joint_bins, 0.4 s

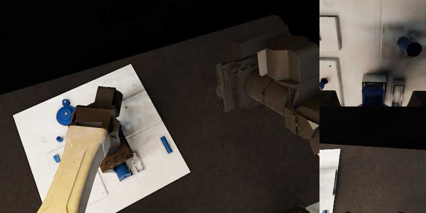R joints 1 71 70 -41 1 0, 333 -248 220, 74 0 -67, 0 -100 1, 73. L joints -29 119 96 -67 -1 -33, 305 56 51, 1 2 -100, 7 -100 -2, 30. Camera 162 16 756, 34 -16 -93, -40 -92 1

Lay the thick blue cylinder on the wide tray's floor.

128 128 128 128 128 128 252 129 126 126 142 124 127 0
